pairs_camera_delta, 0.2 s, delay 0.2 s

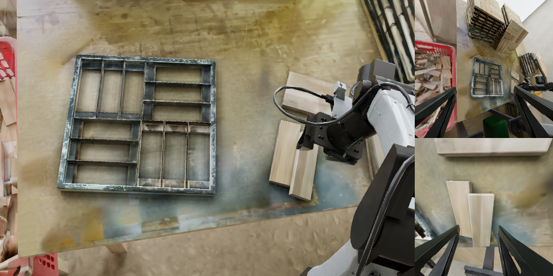R 221 23 877, -30 32 90, 92 33 19, 65. L -354 -67 540, 27 -41 87, 91 -20 -38, 98. Camera 852, 8 -39 -92

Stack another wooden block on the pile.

R: position x=-2 y=+0 z=+5 rotation rx=+0.6 ry=-2.0 rz=-0.5 grip=+1 | L: position x=+0 y=+0 z=+0 rotation rx=+0.1 ry=+0.1 rz=+0.1
